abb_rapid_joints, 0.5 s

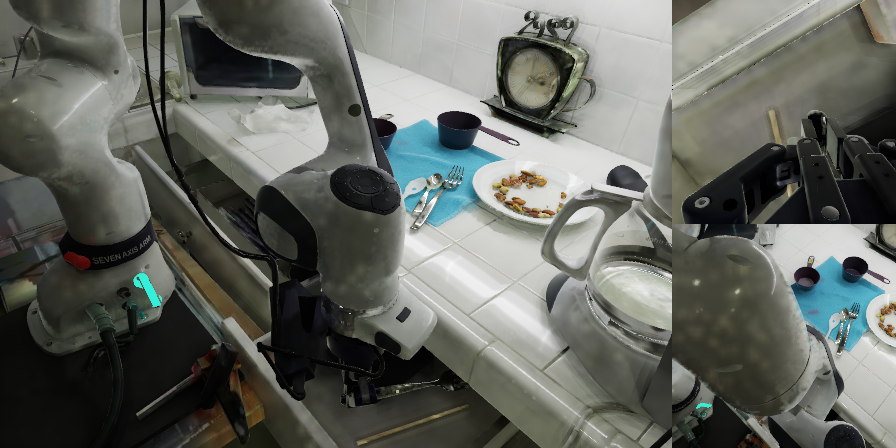R joints -45 15 -19 -151 21 165 -52, 151 -385 95, 0 1 -100, 51 86 1, 15. Camera -131 -672 691, 52 60 -60, 76 -65 1
MoveAbsJ [-45.3,15.3,-19.2,-151.3,20.7,164.8,-52.4], vmax, fine, tool0;
g_MoveTo 14.6;

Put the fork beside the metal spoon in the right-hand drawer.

MoveAbsJ [-54.4,25.9,-10.1,-144.5,24.1,169.3,-66.1], vmax, fine, tool0;
g_MoveTo 0.2;
